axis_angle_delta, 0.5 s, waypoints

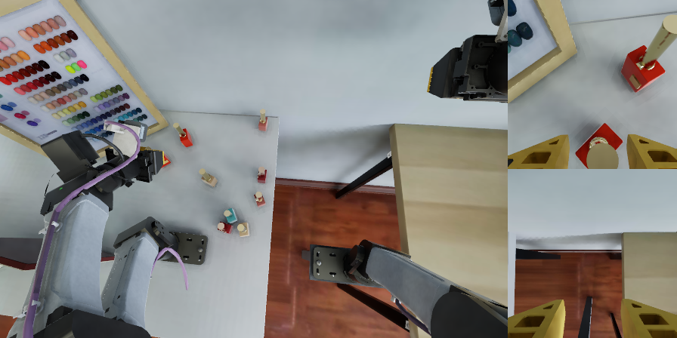R 282 -274 311, 48 1 -88, 2 -100 -1, 33. L 223 295 81, 69 -8 -72, -12 -99 0, 34. Camera 29 -21 606, 31 9 -95, 10 -99 -6

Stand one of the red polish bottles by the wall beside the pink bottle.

right rotation: -0.46 -0.01 0.89 0.1; gripper: 3.4
left position: 0.0 0.0 1.1; rotation: -0.74 -0.67 0.02 0.4; gripper: 0.0
